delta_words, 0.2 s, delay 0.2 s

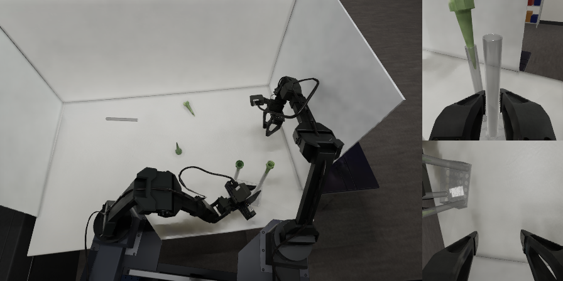R 246 811 503, -24 88 -41, 4 43 90, 51. L 188 866 264, 83 27 49, 51 1 -86, 14. Camera 990, 2 87 49, 100 -2 0

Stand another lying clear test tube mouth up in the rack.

R right 0 tipaway 0 open 1 L down 11 tipaway 0 close 14
